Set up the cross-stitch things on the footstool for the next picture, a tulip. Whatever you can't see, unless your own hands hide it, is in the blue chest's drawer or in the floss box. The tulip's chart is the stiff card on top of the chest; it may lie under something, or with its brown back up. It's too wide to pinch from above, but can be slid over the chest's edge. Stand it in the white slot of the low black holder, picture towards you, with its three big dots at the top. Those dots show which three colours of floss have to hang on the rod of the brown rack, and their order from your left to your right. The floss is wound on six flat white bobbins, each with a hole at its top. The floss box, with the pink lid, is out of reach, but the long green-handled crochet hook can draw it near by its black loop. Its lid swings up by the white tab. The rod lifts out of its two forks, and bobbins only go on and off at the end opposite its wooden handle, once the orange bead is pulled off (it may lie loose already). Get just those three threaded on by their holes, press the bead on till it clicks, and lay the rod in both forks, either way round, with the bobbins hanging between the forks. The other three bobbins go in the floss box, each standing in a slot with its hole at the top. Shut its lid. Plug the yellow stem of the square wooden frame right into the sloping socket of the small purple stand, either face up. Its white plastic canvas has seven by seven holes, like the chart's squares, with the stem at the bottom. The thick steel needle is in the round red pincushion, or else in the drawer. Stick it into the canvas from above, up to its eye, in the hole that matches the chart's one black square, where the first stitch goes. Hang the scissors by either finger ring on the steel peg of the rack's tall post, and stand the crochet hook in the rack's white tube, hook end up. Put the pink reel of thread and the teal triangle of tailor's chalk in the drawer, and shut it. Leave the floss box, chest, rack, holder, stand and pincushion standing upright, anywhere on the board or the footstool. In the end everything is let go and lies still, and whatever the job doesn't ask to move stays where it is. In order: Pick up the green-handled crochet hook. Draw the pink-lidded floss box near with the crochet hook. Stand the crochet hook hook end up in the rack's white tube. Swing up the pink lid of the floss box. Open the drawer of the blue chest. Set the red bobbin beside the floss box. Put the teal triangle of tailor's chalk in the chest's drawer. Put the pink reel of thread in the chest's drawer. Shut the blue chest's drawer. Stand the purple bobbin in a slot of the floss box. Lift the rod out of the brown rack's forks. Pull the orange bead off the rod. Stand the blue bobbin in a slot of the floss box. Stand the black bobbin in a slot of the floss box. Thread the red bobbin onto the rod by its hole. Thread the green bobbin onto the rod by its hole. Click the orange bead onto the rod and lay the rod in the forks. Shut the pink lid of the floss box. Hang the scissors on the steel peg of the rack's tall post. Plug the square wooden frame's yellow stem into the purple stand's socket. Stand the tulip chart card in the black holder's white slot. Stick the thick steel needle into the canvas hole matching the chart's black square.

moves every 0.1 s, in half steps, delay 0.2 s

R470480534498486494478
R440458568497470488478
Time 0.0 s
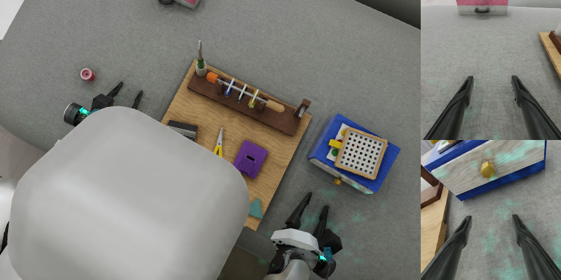C581 R554747260545532584574539445041e515706198 L465747316543530585590493457041e430707252

R427450579498466487489
R427450579499466484500
R428450580499466484500
R430450579498466487500
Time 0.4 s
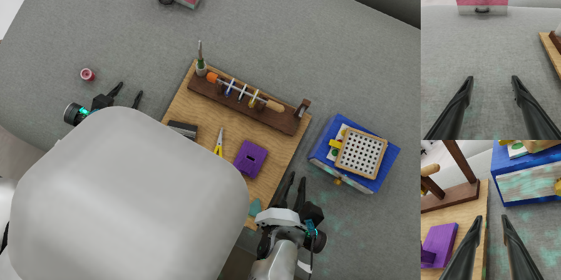C581 R541739273530531591587530461020e514706200 L465747316543530585590493457041e430707252

R428448580498466487500
R428448580499466484500
R430448579499466484500e524498563
R430448579500466486500e527492571
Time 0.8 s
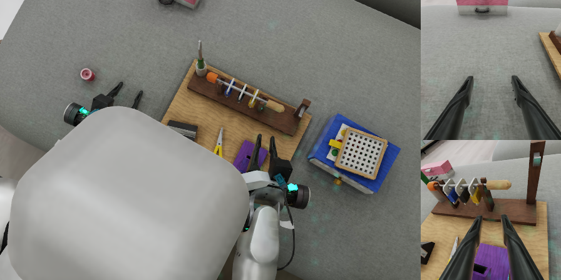C581 R526729290509531595597519485020e515707208 L465747316543530585590493457041e430707252

R430450579499464484500
R428448580499464484500
R430446579499466484500
R430446579499466484500
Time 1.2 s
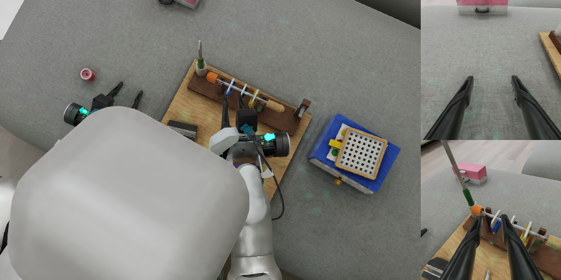C581 R509718309485533593599507514020e519704225 L465747316543530585590493457041e430707252

R459468546499480491500e507466558
R487488513e511488517
hold
hold
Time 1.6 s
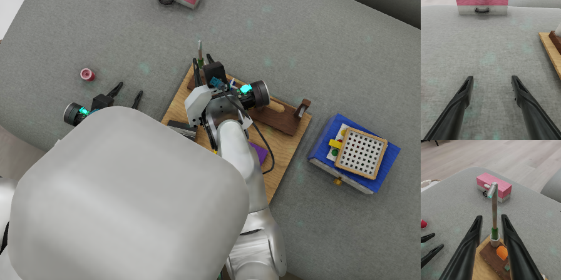C581 R500711319473536590596501528020e519698238 L465747316543530585590493457041e430707252

hold
R498502511502498499500
R495506522
R490506525
R491506523
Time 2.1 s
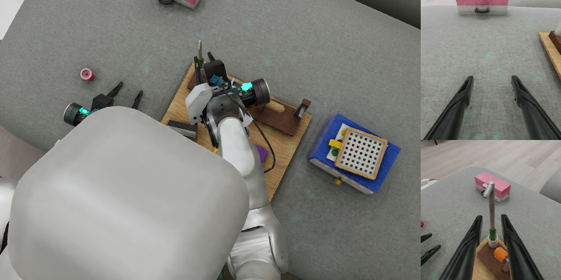C581 R500712321473535590596500529020e519697240 L465747316543530585590493457041e430707252

R493502514e509482521
R496500508e514486515
R502502503501498497480
R501500502500498500480
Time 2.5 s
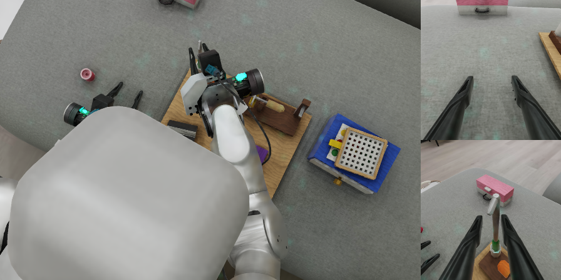C581 R498713324472535590596501529020e518694244 L465747316543530585590493457041e430707252

R502500499500500500493
R502500499500500500495
R500502500500500500495
R500502500499500498495
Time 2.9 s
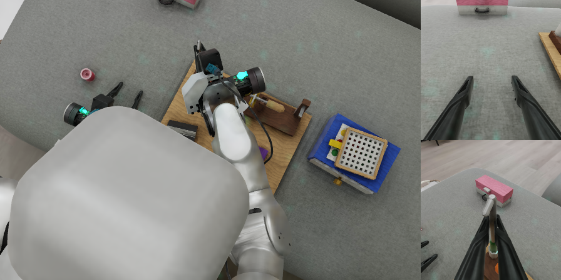C581 R498713325472535590596500530006e519693244 L465747316543530585590493457041e430707252

R500488500
R500476500
R500462500
R501454502
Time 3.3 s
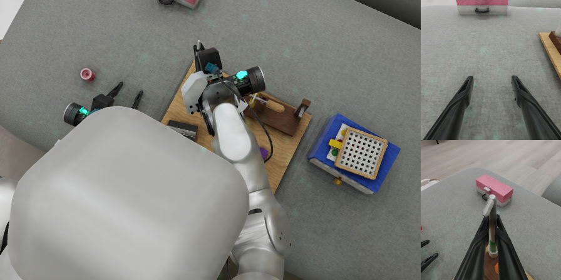C581 R498711324472536589595500530006e520693244 L465747316543530585590493457041e430707252

R503450501
R503448501e527484509
R501468502e522486507
R501490502
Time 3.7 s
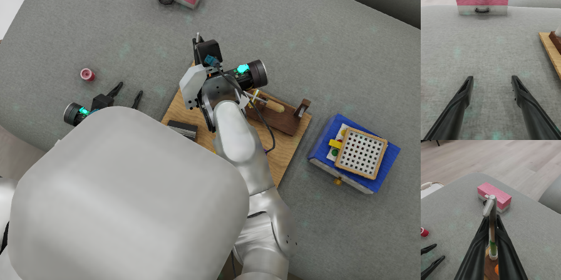C581 R498702324472536589595500530006e522692245 L465747316543530585590493457041e430707252

hold
hold
R520492468494498528495
R539484439490498557495
R548494428487498564495 L511464469505516490484
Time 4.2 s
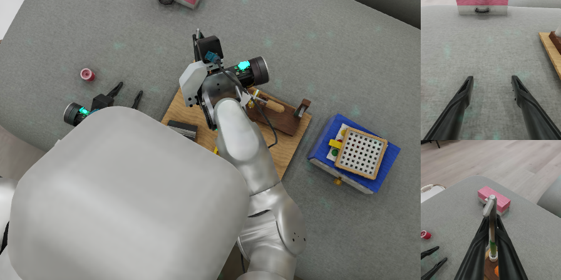C581 R498699323470535589595504530006e525692244 L465747316543530585590493457041e430706251

R547502426487498561495 L520426436509532477484
R548514428487500561495 L525422421511538473491
R548524428487498564495 L531424423513542472500
R548538428486498562495 L538432427515546469500
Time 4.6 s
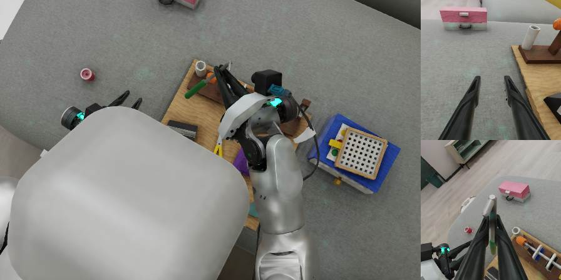C581 R508697308454525585582549530006e531699230 L468736308559519578581486443026e424704246

R548546428486498562495 L545440430516550466500
R528530458491500534495 L554462441516550466500
R510510489497502507495 L559478452516550466500
L566496466516550466500
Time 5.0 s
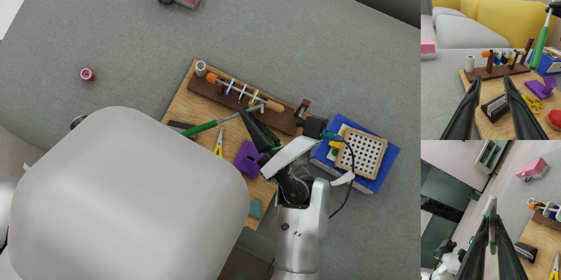C581 R516704294444510582552582525006e532703216 L477722292584493553551478417025e419702244

L570510476516550466500
L543506489508528480500
L514498500504506495500
hold
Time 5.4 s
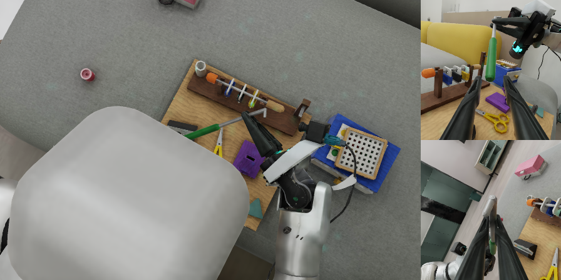C581 R517705293444510583551582525006e531703215 L491722285592466519512480403025e427706254

hold
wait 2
L517494508506502501500
L533488514508504502500
L532488512
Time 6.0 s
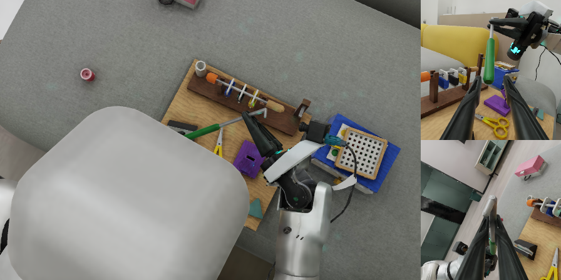C581 R517705293444510583551583525006e531703215 L492722285592466518512482402025e429706256

L525492505
L516494502
L508496502e497498517
L503498501500498500475e494496516
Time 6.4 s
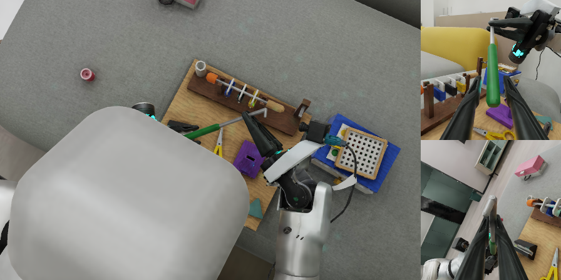C581 R517705293445510583551583525006e531703215 L497720287593466515511485402025e432707258

L500500500503500501475
L500500500500500500489
L500500500500502500490
L498500501500500500490
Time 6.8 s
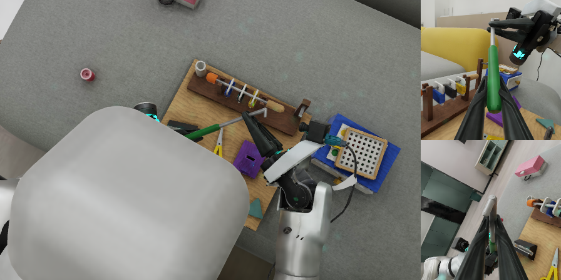C581 R517705293444509583551582525006e531703215 L498719288593466516512485402011e432706260

hold
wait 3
R500502500500500500514
R500500500500500500514
R500500500500500500511
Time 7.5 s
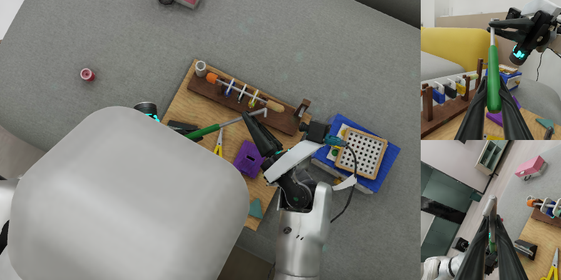C581 R517705293444509583551582525007e531703215 L498719288593466516511485402011e432706260

hold
hold
hold
hold
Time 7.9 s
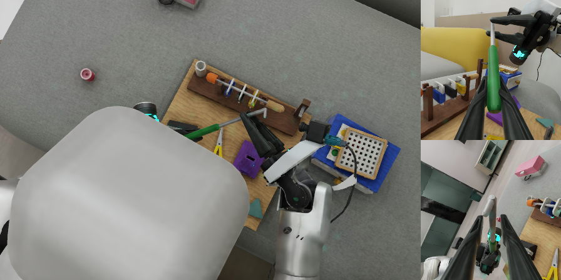C581 R517705293444509583551582525019e532703214 L498719288593466516511485402011e431706260

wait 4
R517498475499502498500 L485500522514490525490
R534496449499502496500 L469500544529480548490
R535512455498514468500 L457502552533476555490
R530524469500524442500 L459502551533476555490
R527524472500524438500 L460504552533476555490
R527524472500524438500 L460506552533476555490
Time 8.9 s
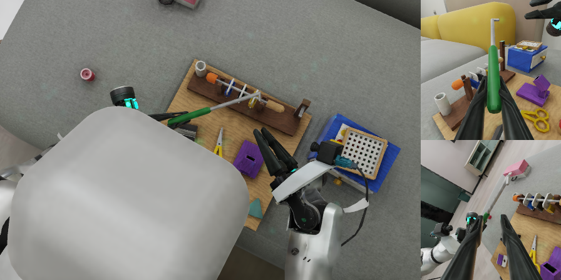C581 R524707285457521588571568519019e534702205 L491720298596499528528515405011e421703261

R527524472500526438500 L459508551532476556490
R526524474498526439500 L459510551532476556490
R526524474500524438500 L460514552533476555490
R527524472500524438500 L460516552533476555490
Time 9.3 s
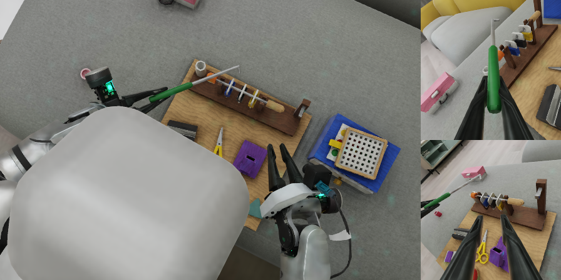C581 R530711280485533593595532503019e533701197 L483722308585525546531546417011e416700263

R513514484500514467500 L462516551532476553490
R499504496500502493500 L462518551532476553490
L462522551533476555490
L462524551533476555490
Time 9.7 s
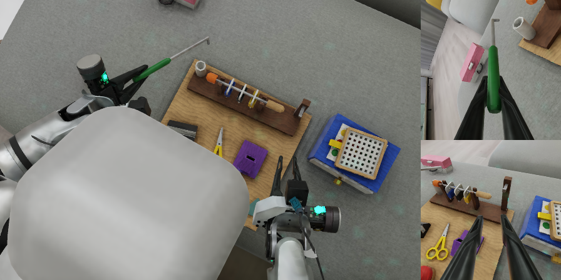C581 R535715276509534593600499490019e532700193 L473726320556542571517578440011e416699266

L464528550532476553490
L464528550532476553490
L483516528517488530490
L500502507504498507490
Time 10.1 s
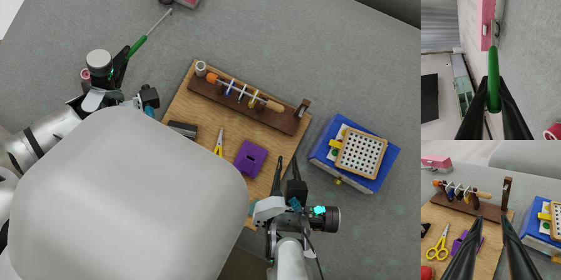C581 R535715276509534593600499491019e532700193 L464732332523538589489592463011e420700270

hold
hold
hold
L510500512499498498490
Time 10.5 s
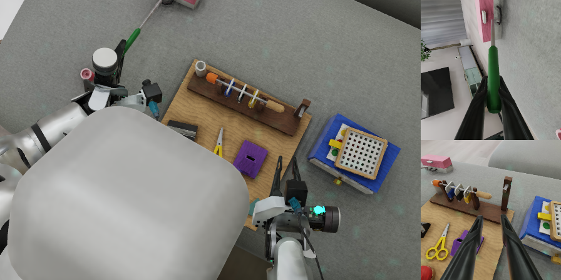C581 R535715276509534593600499491019e532700193 L464733333521537590487593465011e423700271

L519498526
L515498516
L505498504
L500510500
L500518500
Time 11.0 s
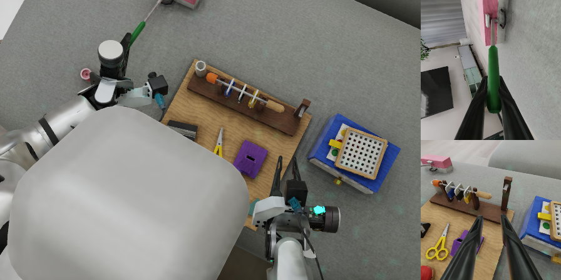C581 R535715276509534593600499491019e532700193 L466732336520538590488593464011e426701273

L502520499
L502518499
L502510499
hold
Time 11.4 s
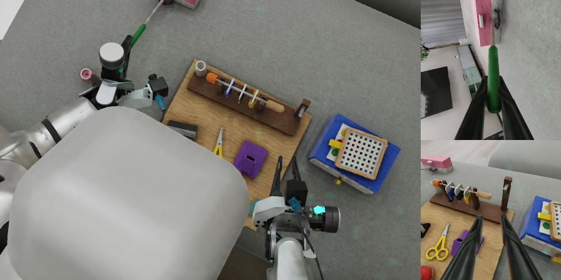C581 R535715276509534593600499491019e532700193 L466736336520538590488593464011e427701273

L497500492
L495500482
L485502462
L479502449
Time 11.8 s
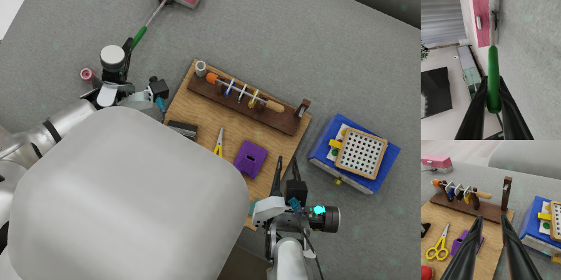C581 R535715276509534593600499491019e532700193 L466736334520538590488593464011e426702272

L475502444
L476502442
L476504442
L476504442
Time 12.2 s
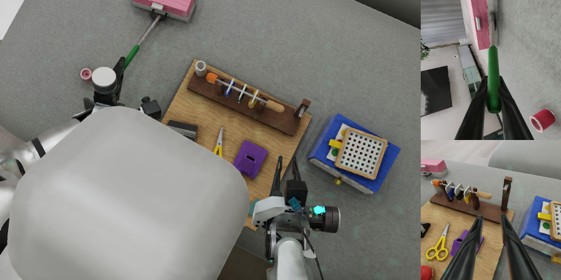C581 R535715276509534593600499491019e532700193 L463736324520537591488593464011e420701265

L476504442
L478504440
L479504442
L477502443
